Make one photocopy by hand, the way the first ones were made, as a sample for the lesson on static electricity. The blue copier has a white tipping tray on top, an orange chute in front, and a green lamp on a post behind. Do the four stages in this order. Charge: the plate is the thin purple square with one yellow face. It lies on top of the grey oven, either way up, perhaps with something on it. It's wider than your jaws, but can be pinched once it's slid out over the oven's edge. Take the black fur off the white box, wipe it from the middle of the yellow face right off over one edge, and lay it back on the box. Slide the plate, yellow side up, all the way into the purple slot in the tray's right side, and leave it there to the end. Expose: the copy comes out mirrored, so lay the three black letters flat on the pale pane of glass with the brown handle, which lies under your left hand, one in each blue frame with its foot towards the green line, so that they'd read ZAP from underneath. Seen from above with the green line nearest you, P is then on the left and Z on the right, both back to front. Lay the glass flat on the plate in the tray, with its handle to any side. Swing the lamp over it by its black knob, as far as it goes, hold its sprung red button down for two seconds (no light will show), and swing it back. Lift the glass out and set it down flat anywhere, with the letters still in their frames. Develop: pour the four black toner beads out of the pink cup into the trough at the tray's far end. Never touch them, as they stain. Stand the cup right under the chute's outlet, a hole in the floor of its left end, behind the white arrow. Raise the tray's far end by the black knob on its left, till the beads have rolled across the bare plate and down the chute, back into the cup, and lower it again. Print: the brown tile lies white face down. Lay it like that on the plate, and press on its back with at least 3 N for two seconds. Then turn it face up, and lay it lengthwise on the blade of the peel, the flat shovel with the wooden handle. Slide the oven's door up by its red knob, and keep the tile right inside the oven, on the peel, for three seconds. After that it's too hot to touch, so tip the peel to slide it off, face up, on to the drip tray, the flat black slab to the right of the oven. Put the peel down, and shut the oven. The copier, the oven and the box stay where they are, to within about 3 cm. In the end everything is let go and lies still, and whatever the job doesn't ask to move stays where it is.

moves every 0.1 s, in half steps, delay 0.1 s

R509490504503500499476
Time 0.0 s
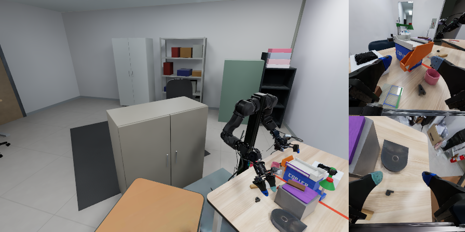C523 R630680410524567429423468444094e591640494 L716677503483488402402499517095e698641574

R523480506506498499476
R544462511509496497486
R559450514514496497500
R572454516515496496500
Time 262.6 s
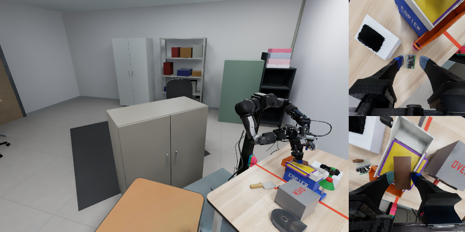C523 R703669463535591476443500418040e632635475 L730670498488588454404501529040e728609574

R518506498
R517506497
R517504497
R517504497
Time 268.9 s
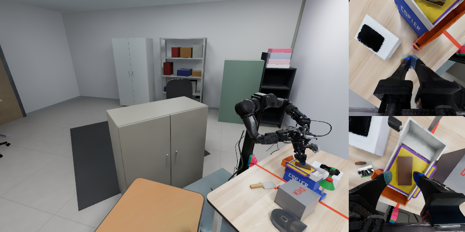C523 R707669464538589476446500416050e633636477 L729671499488589457404501529000e728610573

R447486495496500492500 L486492471498506499500
R447496500496500492500 L482490466501508498500
R436500497494500491500 L476490457504510498500
R425506496494500491500 L468488444501514498500
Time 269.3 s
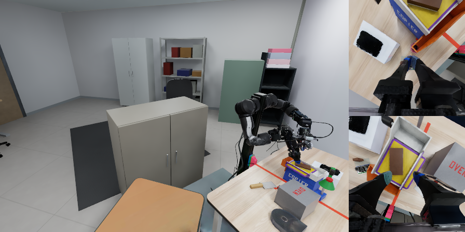C523 R694668463543586473446500416050e621637476 L725669492486590458407502536000e729614568

R456502501497500493500 L483494469501508498500
R457502502499500494500 L479492464504508498500
R445502498497500491500e430508531 L473492452508512496500
R426508495495500494500e412502539 L459486430503518499500
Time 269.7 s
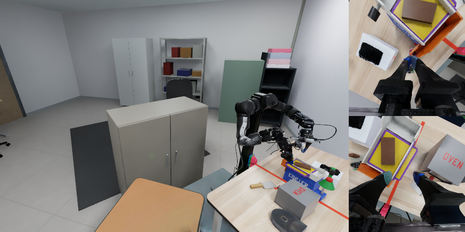C523 R684669462547583470446501416050e607638478 L719668483484591462410502543000e729618558

R451506500 L475492456503512499500
R452504496498502496500 L478492458504510498500
R441504493497500493500 L471492451506514495500
R425512492497500498500 L458488434504518498500
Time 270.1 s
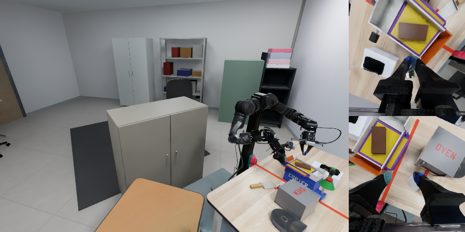C523 R673670461551580468446501416050e594637483 L713666473482593467414501551000e728620546

R452506496e450482526 L475492456504512498500
R450508495e452476527 L486506468504508498500e497486459
R440510492499502497500 L484516470505508496500e494484459
R424514486 L479520464504510498500
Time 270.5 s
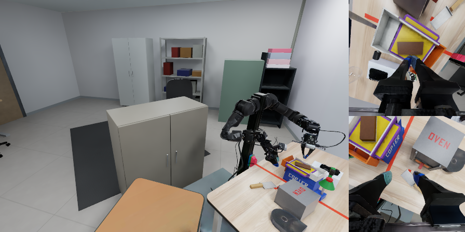C523 R661672459552579467446501416050e582630487 L708667466481594471418501557000e726620535

R453510494 L485510475501506498500
R453508494498500499500 L501504491
R440510492 L505498496
R428516489 L504498498
